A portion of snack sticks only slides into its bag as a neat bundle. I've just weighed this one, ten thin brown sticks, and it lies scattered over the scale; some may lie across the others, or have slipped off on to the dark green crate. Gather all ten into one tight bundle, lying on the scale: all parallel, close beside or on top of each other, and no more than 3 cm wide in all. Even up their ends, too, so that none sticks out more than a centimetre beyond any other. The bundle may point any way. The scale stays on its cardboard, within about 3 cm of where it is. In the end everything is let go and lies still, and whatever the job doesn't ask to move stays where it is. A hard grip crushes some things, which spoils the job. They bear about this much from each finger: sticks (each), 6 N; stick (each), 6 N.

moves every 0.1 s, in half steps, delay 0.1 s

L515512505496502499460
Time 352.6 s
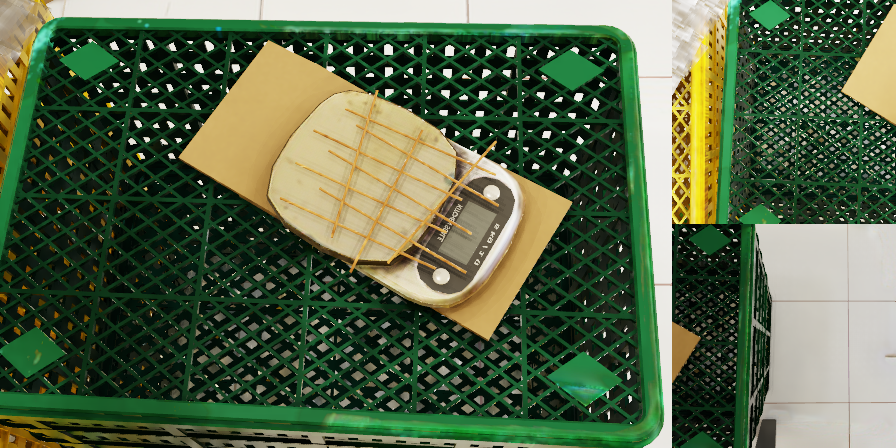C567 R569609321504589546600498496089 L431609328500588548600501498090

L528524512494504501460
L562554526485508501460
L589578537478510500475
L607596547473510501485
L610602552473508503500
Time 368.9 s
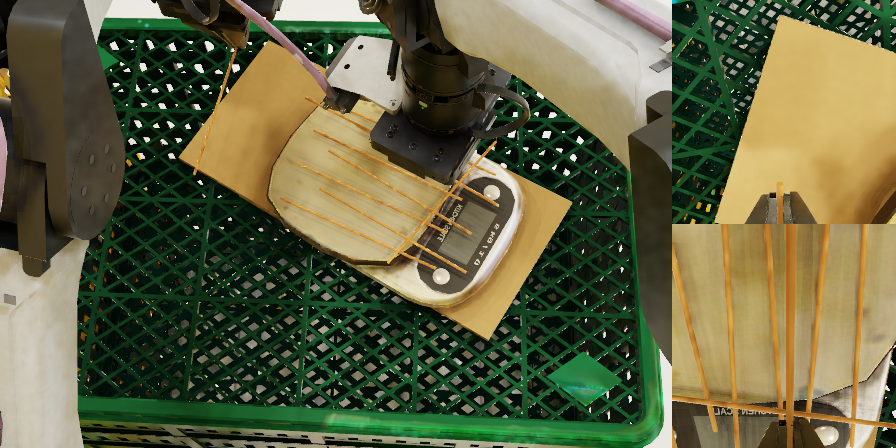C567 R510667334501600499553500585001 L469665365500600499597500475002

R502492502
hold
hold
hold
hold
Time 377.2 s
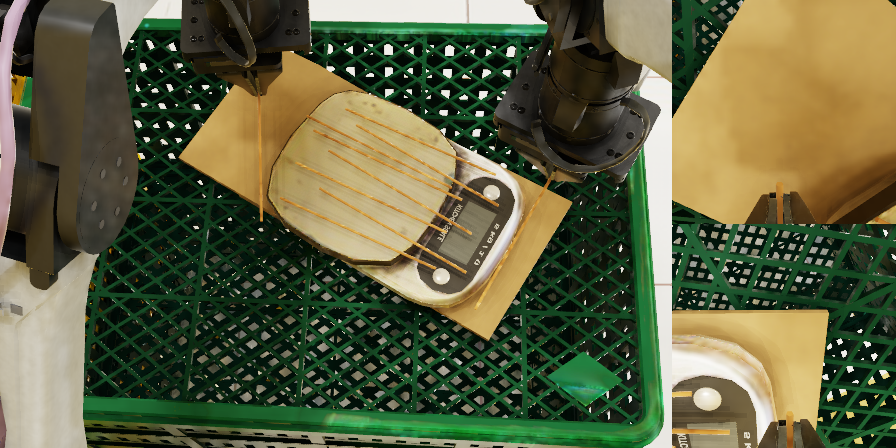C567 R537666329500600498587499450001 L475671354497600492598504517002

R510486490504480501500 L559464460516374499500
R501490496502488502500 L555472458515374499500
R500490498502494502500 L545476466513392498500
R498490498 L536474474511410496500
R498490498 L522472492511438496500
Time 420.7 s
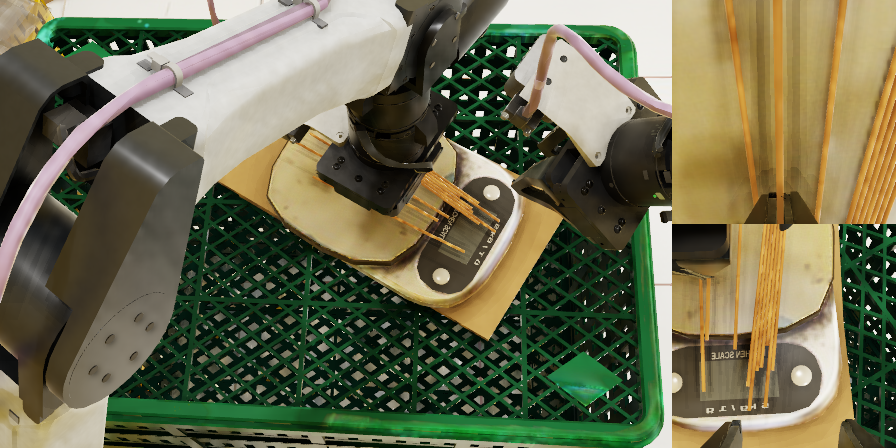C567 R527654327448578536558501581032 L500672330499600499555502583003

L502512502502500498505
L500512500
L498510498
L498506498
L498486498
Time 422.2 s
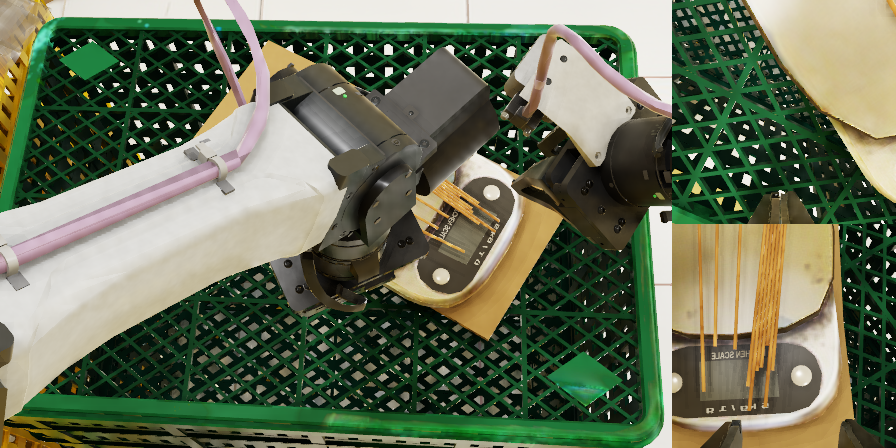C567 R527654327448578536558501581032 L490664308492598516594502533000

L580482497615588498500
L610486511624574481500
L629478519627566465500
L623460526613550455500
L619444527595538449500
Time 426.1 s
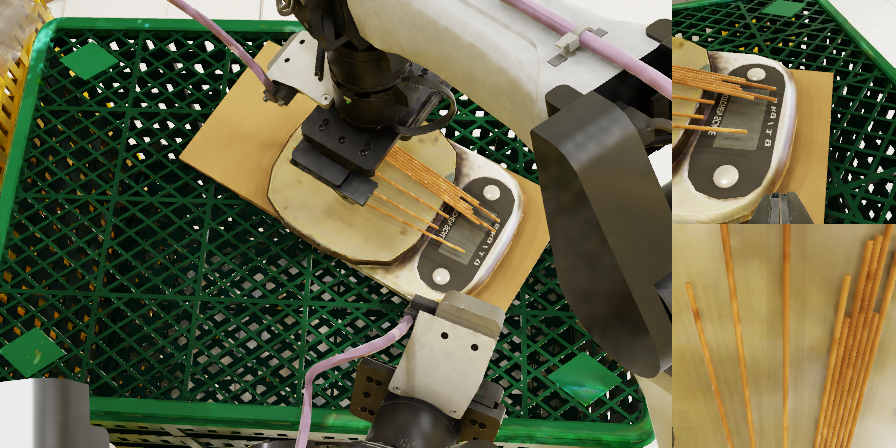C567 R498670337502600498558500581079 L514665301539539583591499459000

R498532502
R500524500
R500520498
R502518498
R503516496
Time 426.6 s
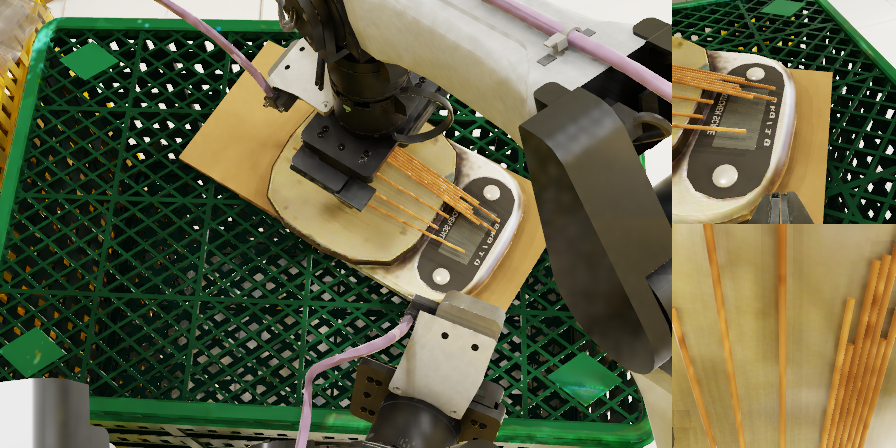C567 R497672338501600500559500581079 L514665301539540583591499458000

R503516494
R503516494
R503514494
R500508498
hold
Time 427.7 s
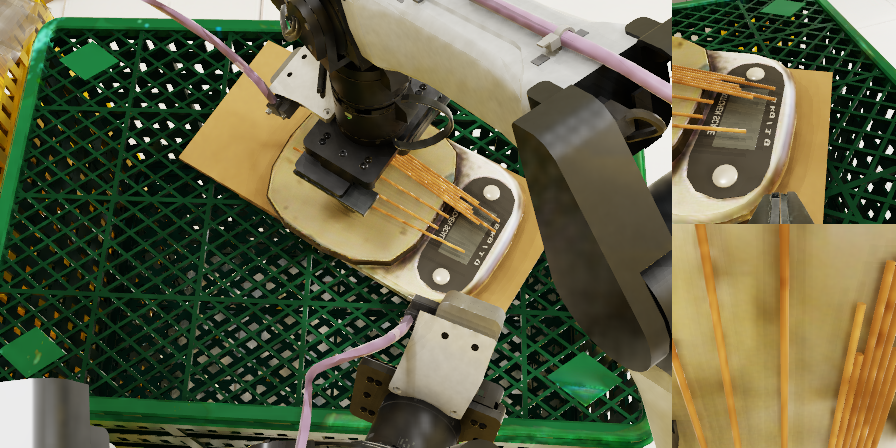C567 R498675337502600499559500581071 L514665301539540583591499458000

R500498500502500502490
R500496502502500500485
R500496500502500500490
R502498500502500500486
R502498500500500500490
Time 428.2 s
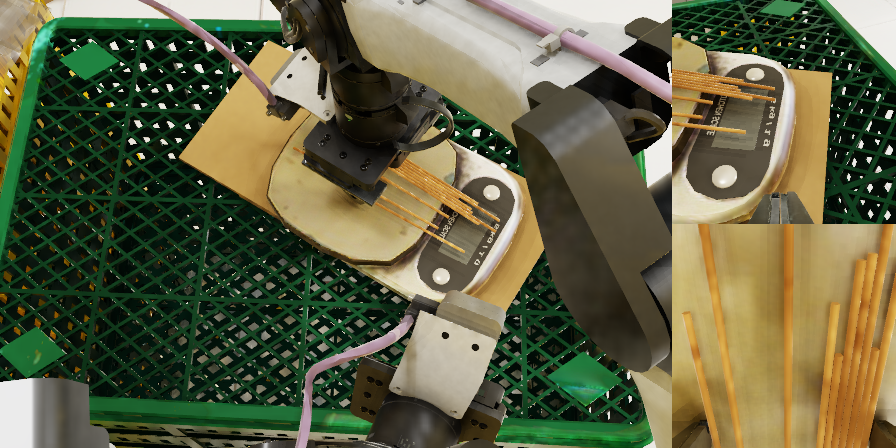C567 R497675337501600499559500581049 L514665301539539583591499458000

R502498500500500500485
R502498500500500500490
R502498500500500500486
R502498500500500500490
R502498500500500500494
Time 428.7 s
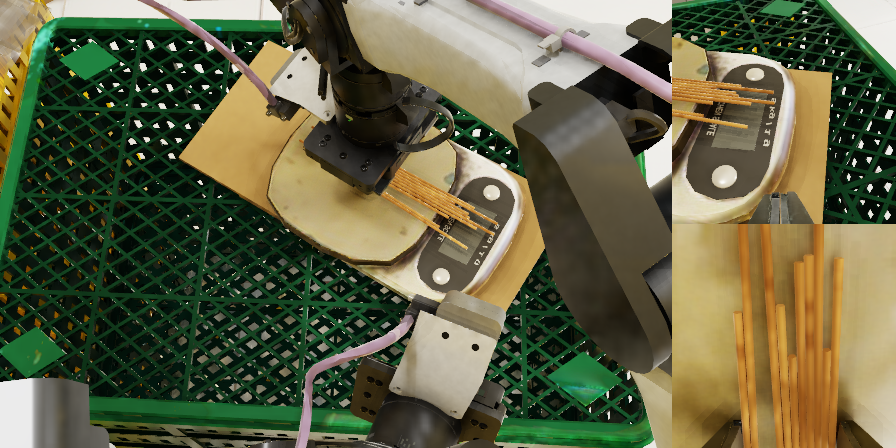C567 R497675337501600499559500581029 L514665301539539583591499458000

hold
hold
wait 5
R500498500500500500506 L506504509
R500498500500500500506 L512506521
L528512546500498500500
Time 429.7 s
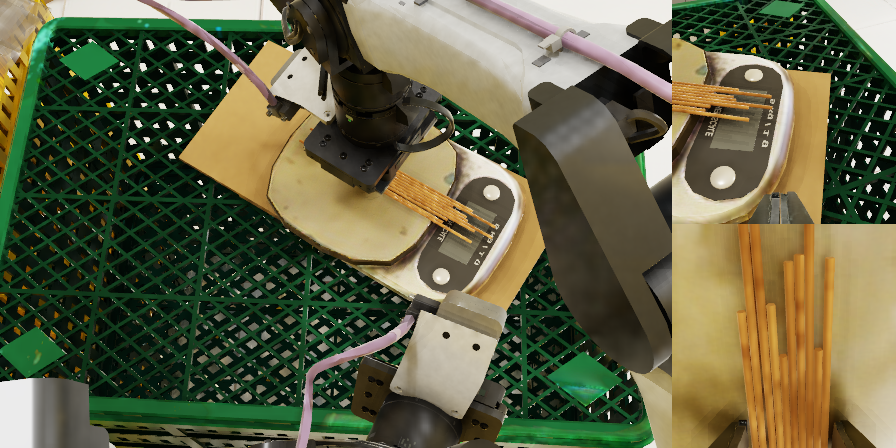C567 R497675337501600499559500581029 L514665301539539583591498458000

L538522568
R498498502 L549530583
R496498501498500498500 L555528584499502504500
R493498505497500495500 L553524573
R488496510495500493500 L547522562
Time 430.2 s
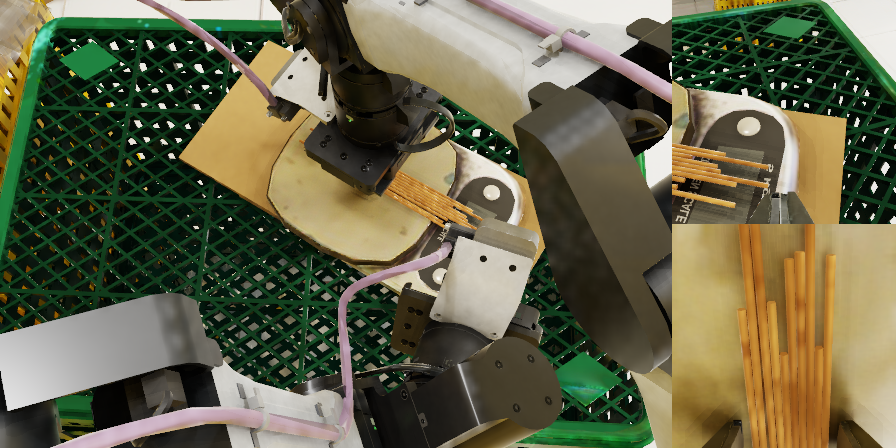C567 R498675337501600499559500581031 L522668316535540585593498463000

R483500515496498491500 L530524536500506502500
R484510509492498488500 L517528520499504504500
R488516500490498488500 L505532505499504504500
R490514498490500488500 L502534502
R494512497492500490500 L500530502
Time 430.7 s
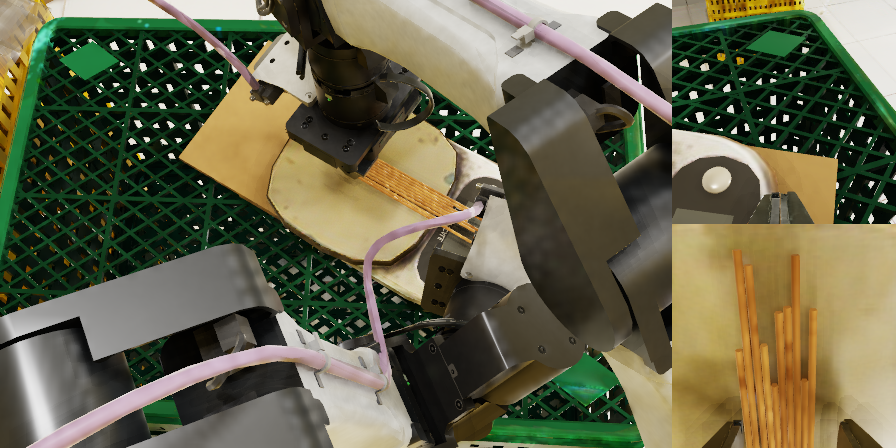C567 R495673340504600497558500582031 L527670322537539584592497461000

R496510497494500491500 L497528504
R499512496495500493500 L497522504
R499512496497500493500 L495518503
R498514498 L495518503
R498514498 L493518503
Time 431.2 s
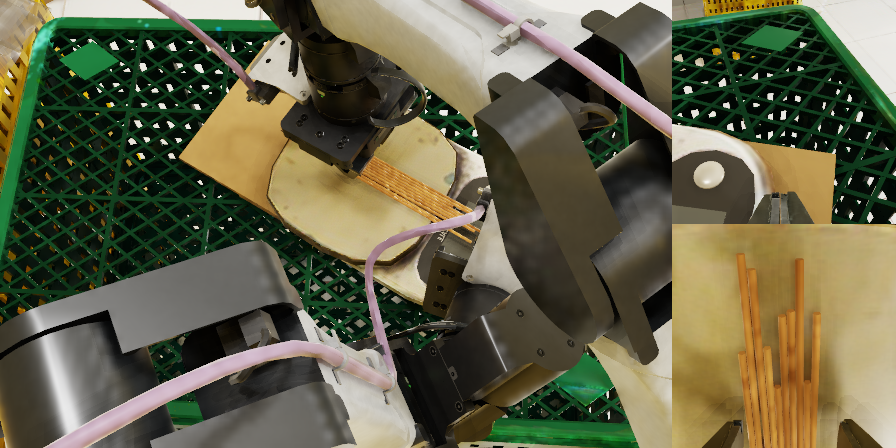C567 R494673340507600495558500582031 L528671322537539584592496461000

R496512499 L493518503
R498506500 L494518501
L496512499
L496506499
L496504499
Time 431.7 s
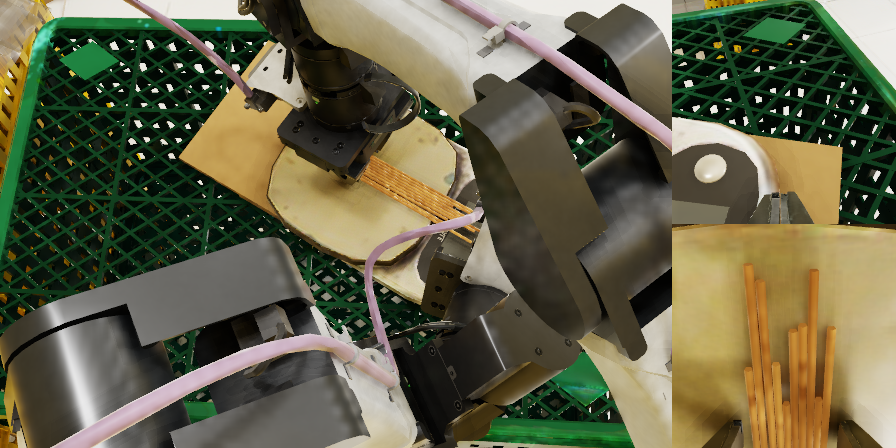C567 R494675339508600494558500582031 L528673323537540584592498461000

L496504499
L496504499
L496504499
L496504499
L496504499
L496504499
hold
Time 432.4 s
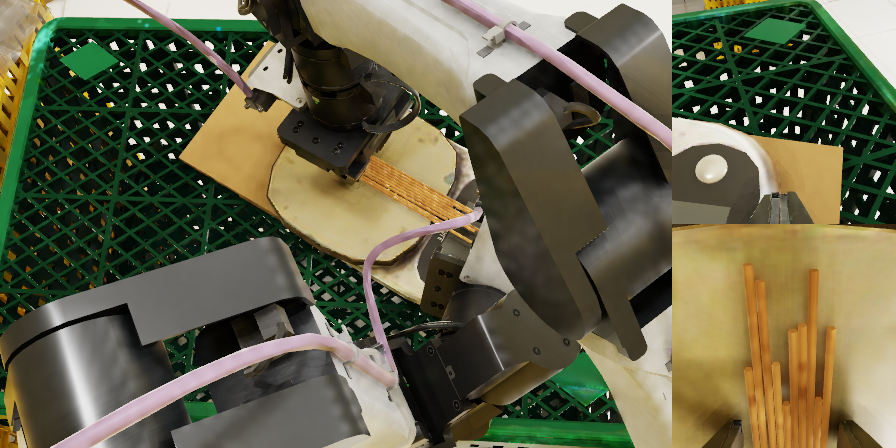C567 R494675339508600494558500582031 L527673323537540584592498461000

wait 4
L502500500
L499500504
L497498507
L487498514
L480498517
L477496516
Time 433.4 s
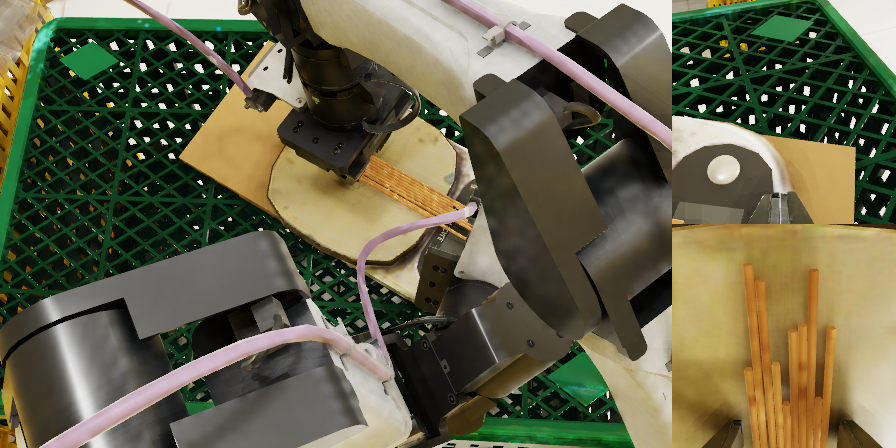C567 R494675339508600494558500582031 L526674324536540584592498461000

L474496517
L470496519
L468496520
L466496520
L466496518
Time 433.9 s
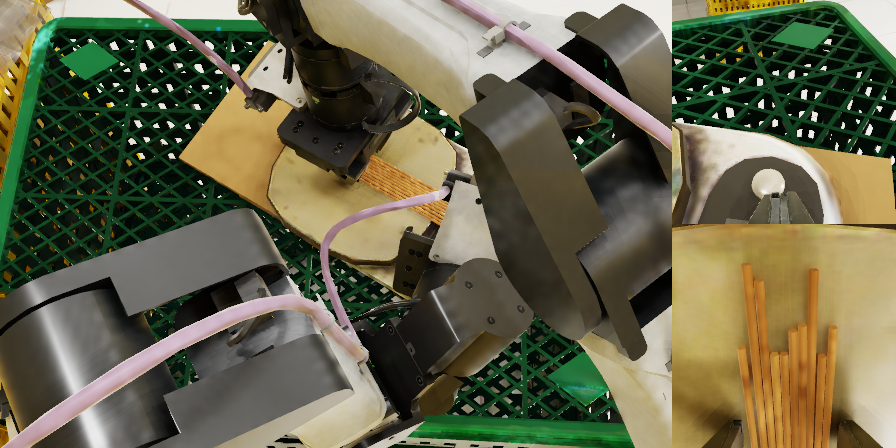C567 R494675339508600494558500582031 L522674328538539584592497461000

L473496513
L478496510
L485496505
L487496504
L489496502
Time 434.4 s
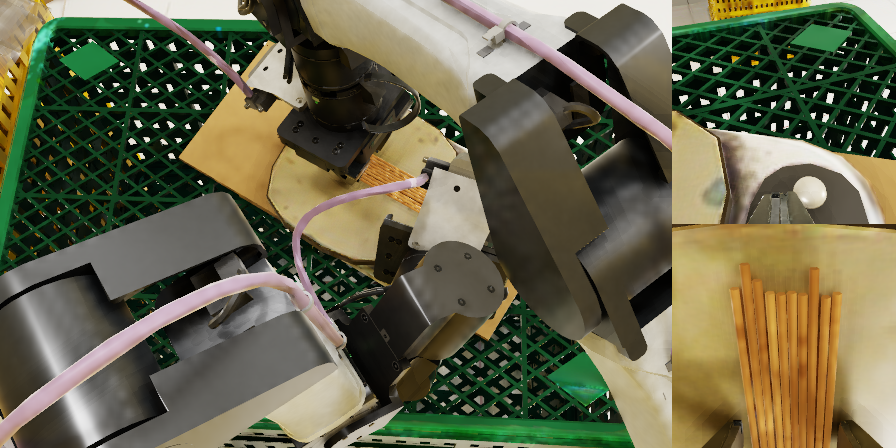C567 R494675339508600494558500582031 L519674330538539584592497460000

L489496502
L489496502
L489496502
L492498500
L496496499
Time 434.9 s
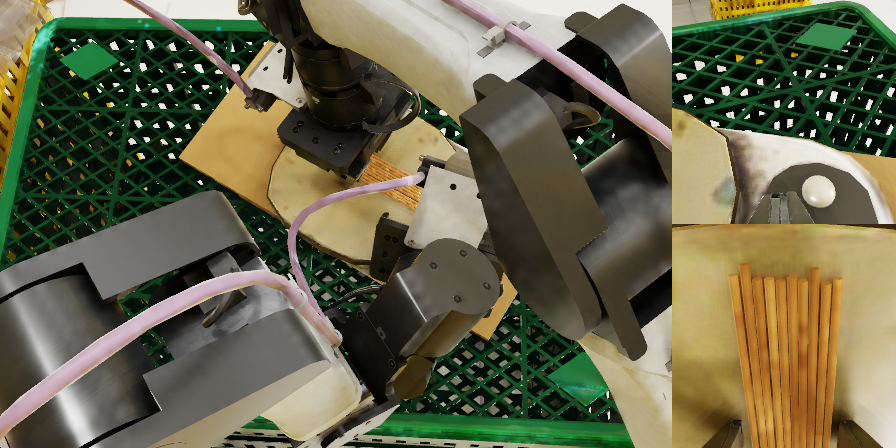C567 R494675339508600494558500582031 L517674330537540584592498460000

hold
hold
hold
hold
hold
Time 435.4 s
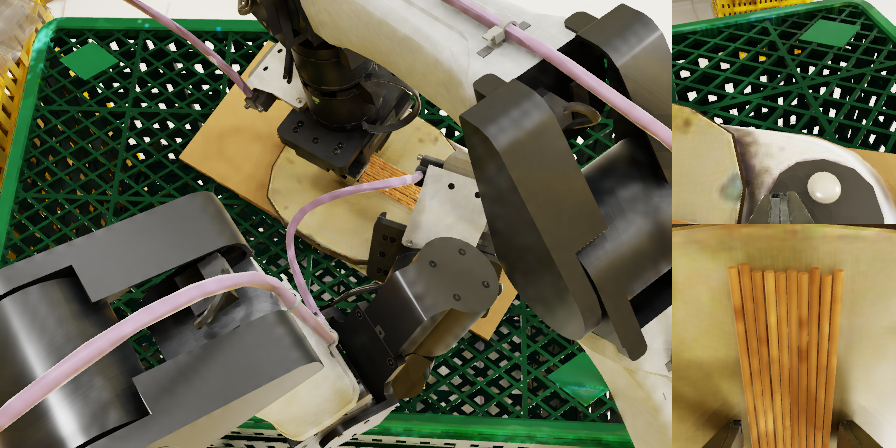C567 R494675339508600494558500582031 L517674330537541584592498461000

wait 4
L504498501
L504498501
L507494497
L511490494
R500502500500500500493 L516480481
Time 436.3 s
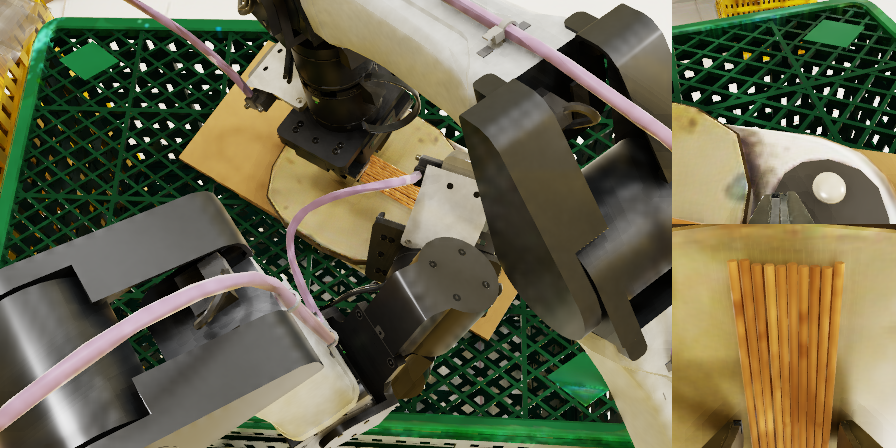C567 R494675339508600494558500582031 L517674330536541584592499461000

R500502500500500500493 L521468467
L517454442
L509446424
L495448409
L484454403498494502500
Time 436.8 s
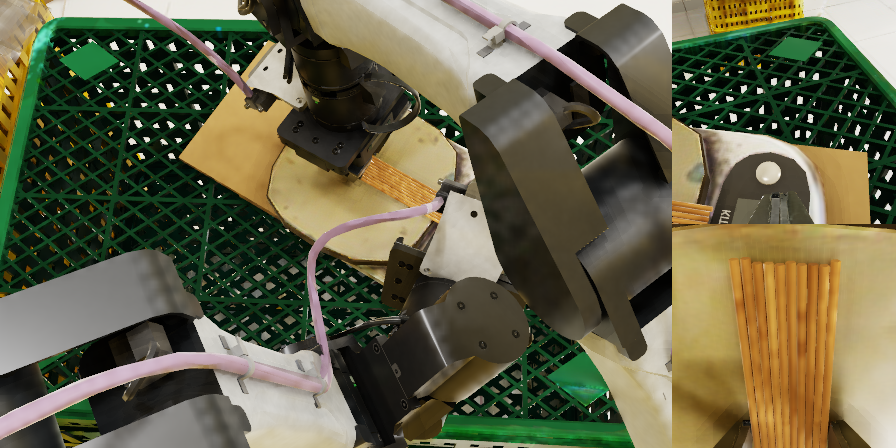C567 R494675339508600494558500582025 L521665320539538584591498458000

R500500500500500500515 L477468420495492505500
R500500500500500500515 L474482436495490507500
R500500500500500500509 L474500466497488507500
L480508486497490507500
R500490500 L488508498497492504500
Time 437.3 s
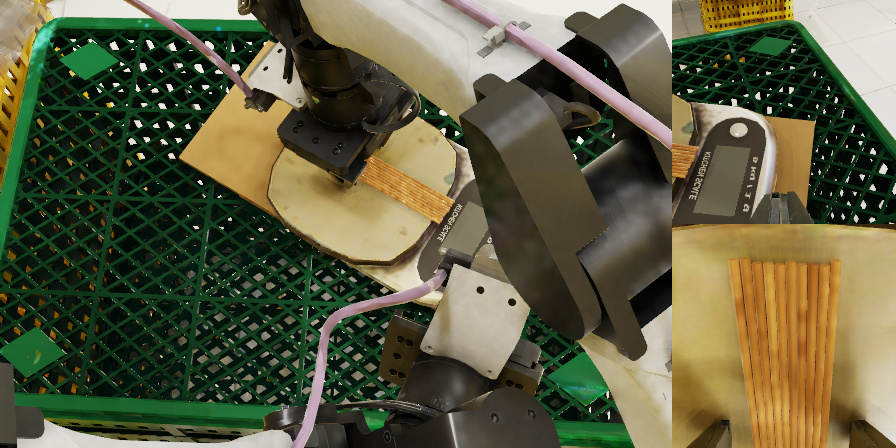C567 R494675339508600494558500582039 L519657305539539583591498458000

R500478500 L496502499
R498444502500500502500
R496414501501500504500 L504494499
R494386501505500507500 L506494499
R496370497504500509500 L508492502
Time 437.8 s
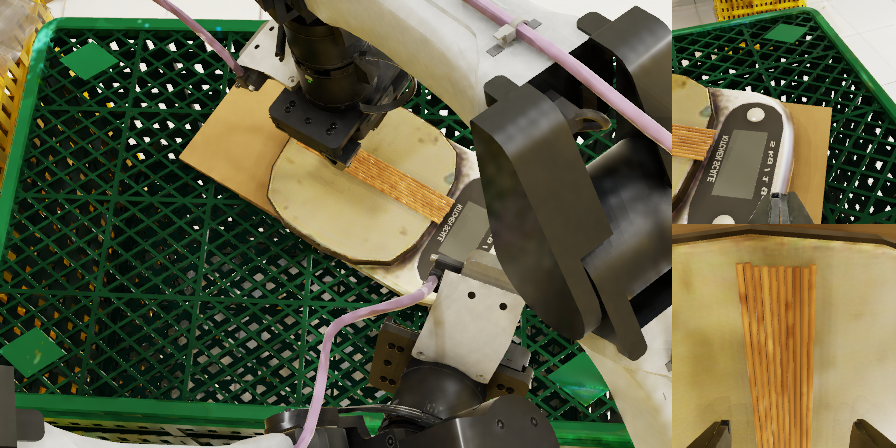C567 R492666342506600497558499582039 L517658305536541584592500461000

R498380491502500509500 L508492502
R500396488502500509500 L506494501
R506438481
R508468477493500503500
R505484483494500501500
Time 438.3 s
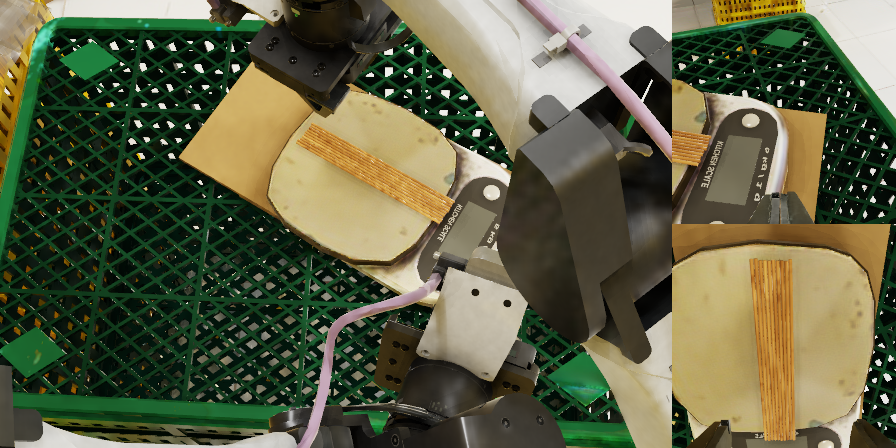C567 R491650343502600501558498582039 L518657305536540584592498461000

R502486488
R500486492
R499486496
R496486497
R496488497
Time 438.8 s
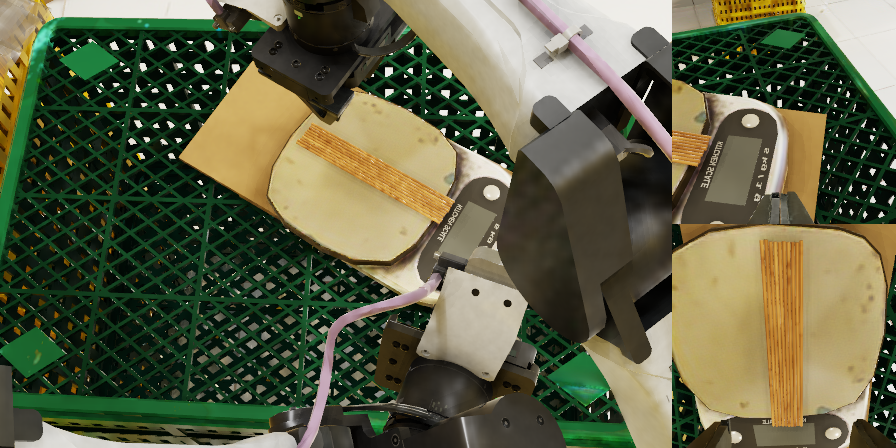C567 R492649341503600499558499582039 L518657305536540584592498461000

R498492498
R500496498
hold
hold
hold
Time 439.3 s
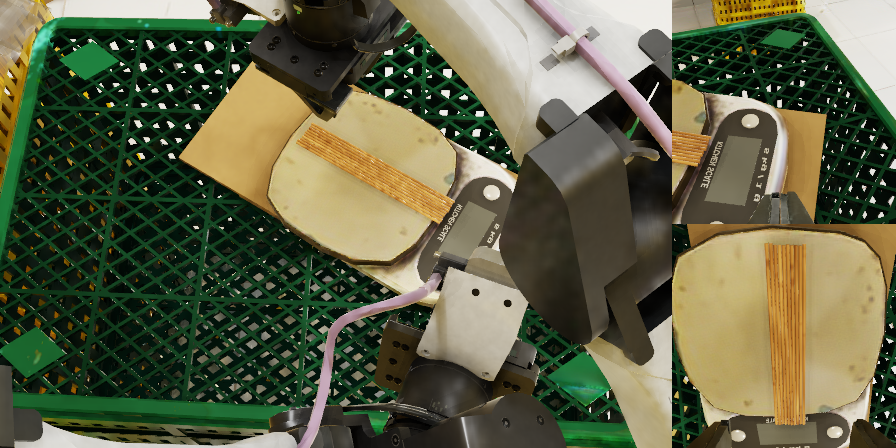C567 R491648341501600499558500582039 L518657305536540584592498461000

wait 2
L500498500500500500540
L500496500500500500540
L500490500500500500525
L500484500
L500484500
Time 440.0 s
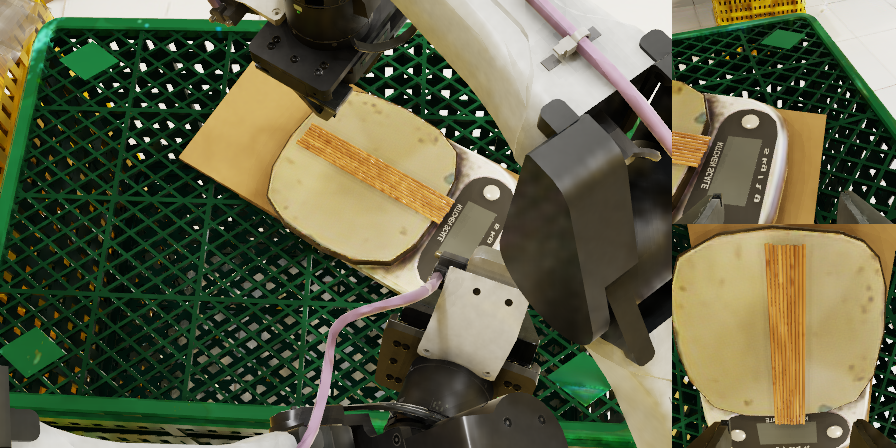C567 R491648341501600499558500582039 L518656305536540584592498461039

L498486500
L496494499
L496498499
hold
hold
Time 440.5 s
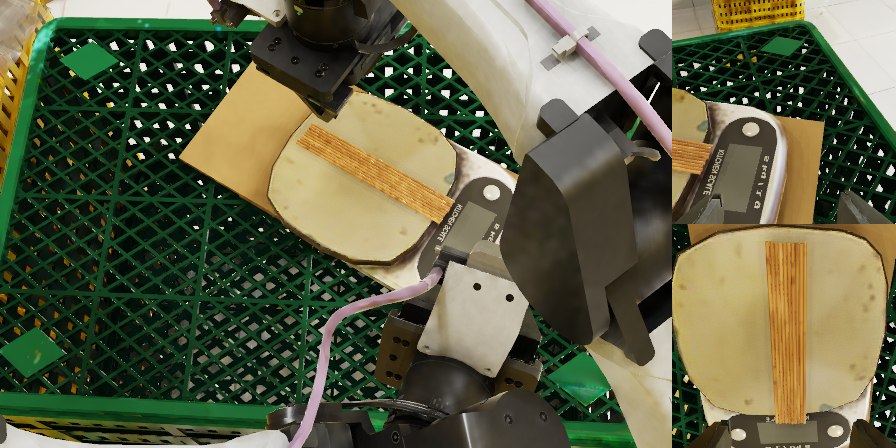C567 R491648341501600499558500582039 L518655305536540584592498461039

hold
hold
hold
hold
hold
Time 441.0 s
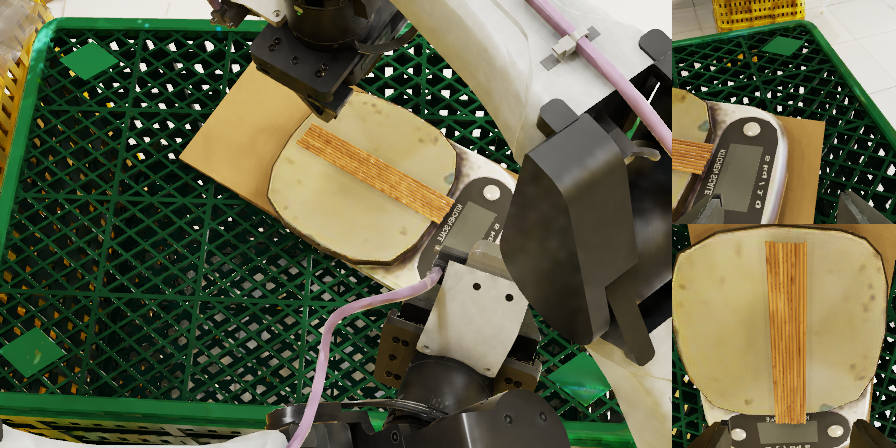C567 R491648341501600499558500582039 L518654305536540584592498461039

hold
hold
hold
hold
hold
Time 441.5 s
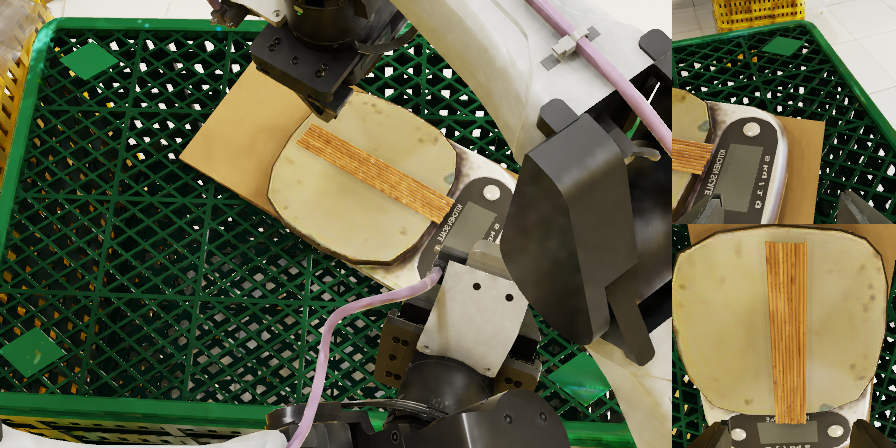C567 R491648341501600499558500582039 L518654305536540584592498461039

hold
hold
hold
hold
hold
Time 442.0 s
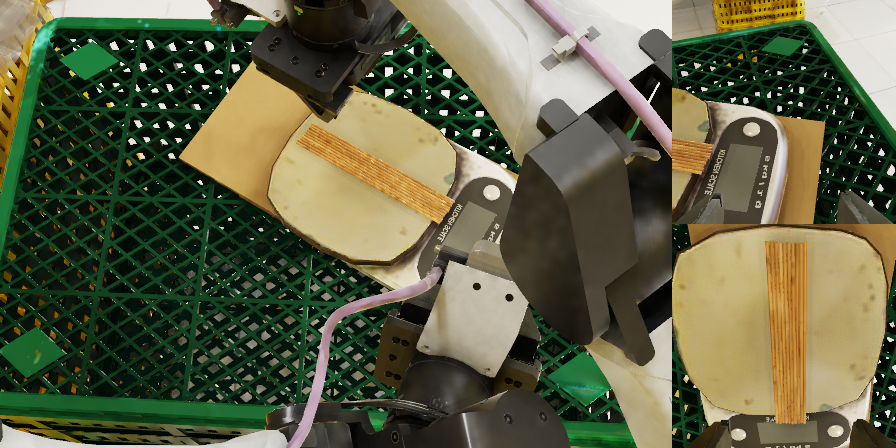C567 R491648341501600499558500582039 L518654305536540584592498461039

done
